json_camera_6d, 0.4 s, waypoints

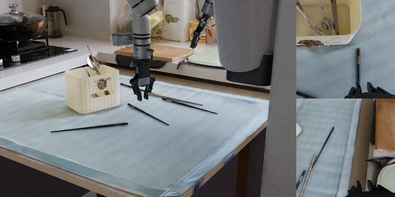R 186 -219 1706, -35 84 42, 37 -29 88, 19. L -18 -7 1439, 1 94 33, 82 -19 53, 20. Camera 511, -1 -95 -32
{"right": {"position": [0.186, -0.219, 1.706], "rotation": [-0.864, -0.459, 0.205, 0.366, -0.294, 0.883], "gripper": 0.019}, "left": {"position": [-0.018, -0.007, 1.439], "rotation": [-0.568, -0.269, 0.778, 0.823, -0.192, 0.535], "gripper": 0.020}}

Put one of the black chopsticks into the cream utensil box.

{"right": {"position": [0.186, -0.219, 1.706], "rotation": [-0.863, -0.461, 0.205, 0.366, -0.293, 0.883], "gripper": 0.020}, "left": {"position": [-0.020, 0.040, 1.453], "rotation": [-0.598, -0.251, 0.761, 0.801, -0.200, 0.564], "gripper": 0.020}}
